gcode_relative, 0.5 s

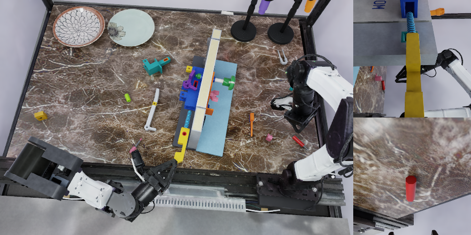R 193 -441 81, -31 -31 -90, 73 -68 -2, 28. L 22 -20 149, 77 -64 1, -1 1 100, 16. Camera -156 -26 926, 39 1 -92, 6 -100 2

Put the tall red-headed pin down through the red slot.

T1 G91 G1 X-5.6 Y-5.7 Z-33.3 A-1.3 B1.8 C0.8 S27.4
T2 G91 G1 X0.0 Y0.0 Z0.0 A0.0 B0.0 C0.0 S0.0
